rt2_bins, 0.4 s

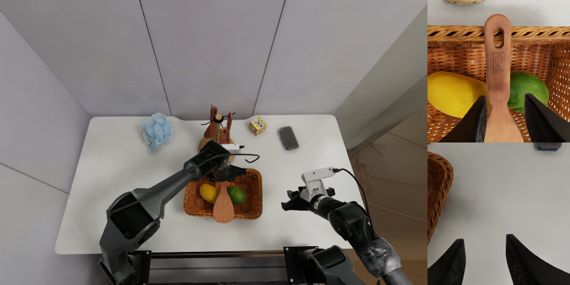R 201 -246 200, 49 14 -86, 26 -96 -1, 35. L 272 -18 139, 1 -15 -99, -6 -99 15, 34. Camera 20 33 915, 46 -2 -89, -3 -100 1

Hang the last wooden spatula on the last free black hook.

0 128 128 128 128 128 128 167 127 128 113 130 136 127 168
